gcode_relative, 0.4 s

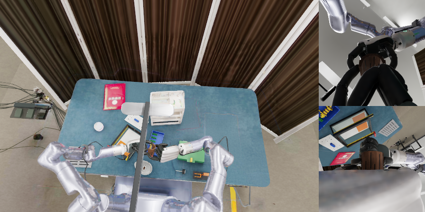R 275 6 282, 25 80 -55, -73 53 44, 62, tips -17 89 126, -32 135 145, -31 74 86, -43 74 67, -58 71 57. L 270 19 264, -26 -80 55, 72 -53 -44, 43, tips 22 92 122, 45 124 144, 34 77 77, 47 83 63, 62 81 51. Camera 10 -39 1320, 45 3 -89, 8 -100 1

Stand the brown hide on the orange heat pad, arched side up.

T1 G91 G1 X-0.6 Y-0.6 Z-1.3 A-0.2 B0.2 C-0.1 S0.0
T1 M100 (thumb) 2.0 5.2 -6.9
T1 M100 (index) 0.0 -10.3 -1.2
T2 G91 G1 X-0.4 Y0.3 Z-0.2 A0.0 B0.0 C0.0 S0.0
